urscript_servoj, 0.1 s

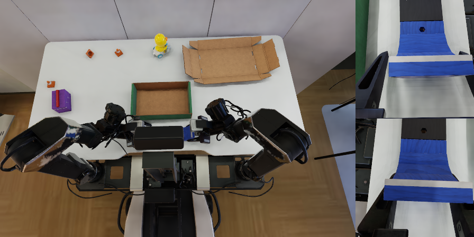R joints 37 99 -17 -26 40 -44, 147 -87 21, -3 76 -65, 100 5 1, 54. L joints -40 96 -14 -31 -37 36, 142 85 26, 1 -78 -63, -100 -1 -1, 83. Camera -48 -36 820, 31 0 -95, -1 -100 0
servoj([0.6520, 1.7341, -0.3043, -0.4505, 0.7005, -0.7639]) # right
rq_move(112) # right
servoj([-0.6921, 1.6686, -0.2402, -0.5396, -0.6503, 0.6329]) # left
rq_move(35) # left

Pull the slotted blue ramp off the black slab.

rq_move(221) # right
servoj([-0.7072, 1.6913, -0.2409, -0.5532, -0.6423, 0.6301]) # left
rq_move(139) # left
